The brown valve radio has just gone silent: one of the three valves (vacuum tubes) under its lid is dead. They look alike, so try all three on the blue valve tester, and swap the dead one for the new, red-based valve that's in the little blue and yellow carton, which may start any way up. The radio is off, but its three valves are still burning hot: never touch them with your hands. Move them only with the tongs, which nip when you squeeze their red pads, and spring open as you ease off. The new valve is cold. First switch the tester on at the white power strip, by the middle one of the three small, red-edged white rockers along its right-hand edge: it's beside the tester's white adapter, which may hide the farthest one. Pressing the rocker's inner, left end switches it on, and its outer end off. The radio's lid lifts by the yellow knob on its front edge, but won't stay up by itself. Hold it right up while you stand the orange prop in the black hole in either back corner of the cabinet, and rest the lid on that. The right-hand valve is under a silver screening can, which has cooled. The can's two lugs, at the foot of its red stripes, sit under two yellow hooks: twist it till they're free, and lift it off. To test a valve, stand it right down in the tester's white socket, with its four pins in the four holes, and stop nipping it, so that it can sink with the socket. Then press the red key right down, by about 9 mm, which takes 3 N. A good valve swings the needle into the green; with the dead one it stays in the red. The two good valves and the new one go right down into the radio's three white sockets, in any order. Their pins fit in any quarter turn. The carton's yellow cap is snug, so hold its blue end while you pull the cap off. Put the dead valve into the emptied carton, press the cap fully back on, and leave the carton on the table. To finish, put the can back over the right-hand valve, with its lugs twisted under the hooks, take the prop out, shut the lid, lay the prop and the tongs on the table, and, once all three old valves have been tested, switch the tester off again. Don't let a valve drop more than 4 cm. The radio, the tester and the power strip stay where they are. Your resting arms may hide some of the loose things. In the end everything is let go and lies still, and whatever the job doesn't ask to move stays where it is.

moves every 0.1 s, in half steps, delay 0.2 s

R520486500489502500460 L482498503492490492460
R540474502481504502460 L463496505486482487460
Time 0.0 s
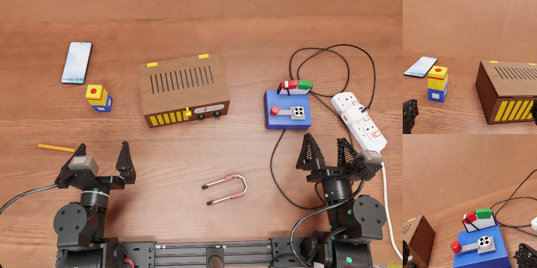C571 R571651298496505600593536502097 L446653293501510600599485500098

R567454504468504503460 L442502512473472477460
R575436507462500503460 L430498515468464470475
R579456520459494500460 L425506519463462464487
R579474536460488498474 L421510519461458460500
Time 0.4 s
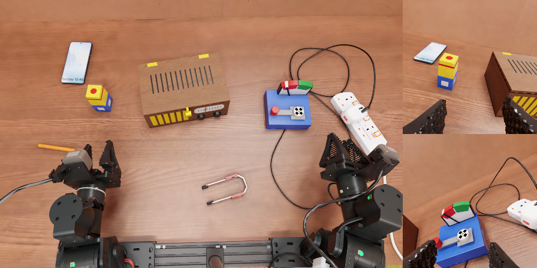C571 R585653298507530595589540481027 L440658294492527596596477515036

R566496541456490495491 L419510520461456460500
R553504542455492491500 L423508523462456462500
R556512543454498489500 L419508524463456464500
R568520547449504487500 L416510523463456464500
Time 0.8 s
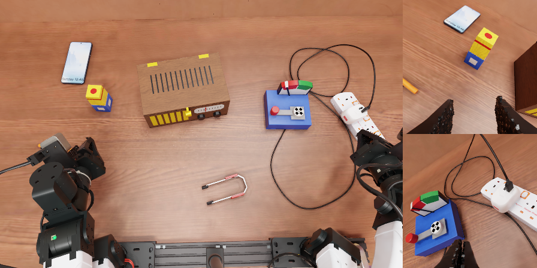C571 R596657303502560580586540469000 L428664296482558580584467544035

R577536552445506489500 L414510524463454466500
R580544555442508488500 L416512523462456467500
R584552557442508488500 L415512526462456468500
R583556560443508490500 L413514527460454469500
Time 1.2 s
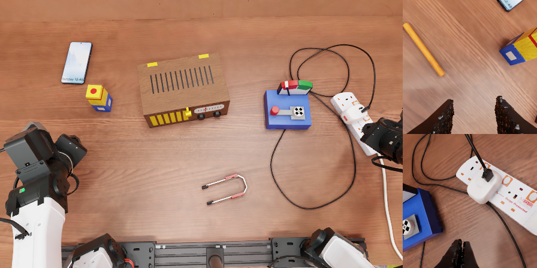C571 R606667309501584554585528455000 L416671299482583553563468571035

R584554557445510489500 L413518527460454469500
R580552555446510491500 L413520527460454469500
R567536543459510491500 L414522524462456473500
R554524535472508490500 L419522524465458474500
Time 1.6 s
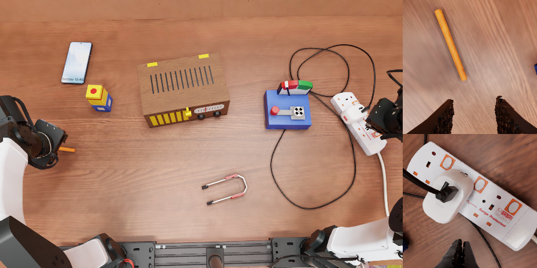C571 R616680316499598519583512445000 L405676301494597523539481590035

R533502521487506490500 L434516520470464480500
R521492519496502491500 L450512515477470486500
R512488512501500493500 L467504510487480495500
R508490514 L475500507496488502500
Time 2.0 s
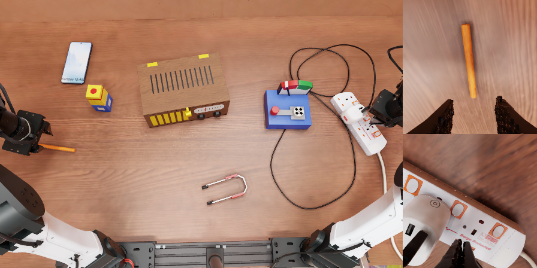C571 R622684319502600507581503441000 L396680304508600502521497598035

R506492513 L480496504500492504500
R505492511 L483496501500494504500
R505492511 L483498501499494503500
R503496507 L483496501
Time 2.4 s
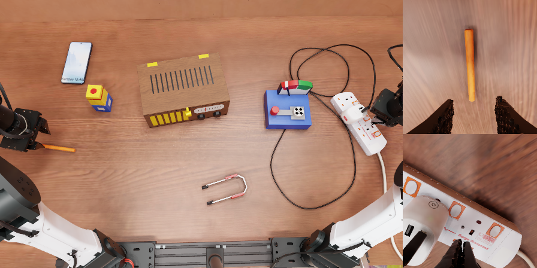C571 R623683320503600507581502442000 L395681304509600500518498598035

L486498502
L493502499
L497504499
hold
